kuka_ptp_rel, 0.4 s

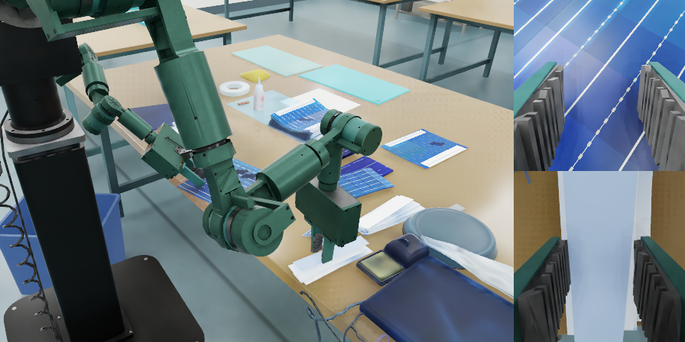R joints -90 66 102 -99 25 103 11, 381 -438 40, 1 0 -100, -5 -100 0, 30. L joints 61 94 3 -69 17 61 -85, 301 -17 24, 58 -40 -71, -56 -83 0, 34. Camera -124 -987 681, 45 73 -52, 85 -53 0

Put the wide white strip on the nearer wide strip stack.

R: PTP_REL {A1 -0.26, A2 0.08, A3 -0.12, A4 0.55, A5 -0.09, A6 -0.77, A7 -0.14}
R: GRIP(25.3)
L: GRIP(33.4)
